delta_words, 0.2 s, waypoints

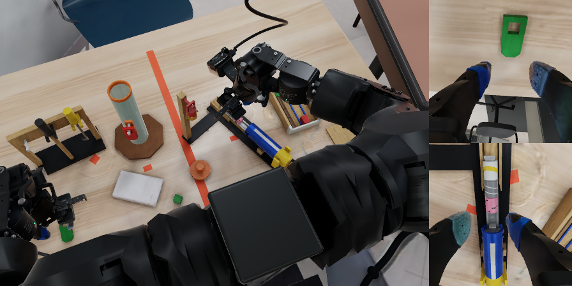R 55 720 421, -11 98 14, 73 -2 69, 35. L -319 755 152, 4 99 -16, 92 3 39, 38. Camera 798, 0 91 42, 100 0 0

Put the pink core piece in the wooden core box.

R right 1 down 6 near 1 tipaway 1 ccw 1 close 1 L right 0 open 1
